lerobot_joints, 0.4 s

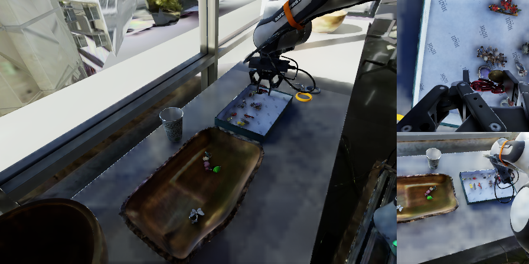R joints 4 19 -23 -115 8 134 46, 571 -193 93, -1 -3 -100, 94 35 -2, 45. Camera 203 568 574, 54 -53 -66, -72 -69 -4
{"j1.pos": 3.5, "j2.pos": 19.0, "j3.pos": -22.8, "j4.pos": -115.1, "j5.pos": 7.8, "j6.pos": 133.8, "j7.pos": 45.6, "grip.pos": 52}

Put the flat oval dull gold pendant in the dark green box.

{"j1.pos": -1.7, "j2.pos": 27.6, "j3.pos": -23.3, "j4.pos": -104.7, "j5.pos": 13.8, "j6.pos": 130.6, "j7.pos": 47.7, "grip.pos": 6}
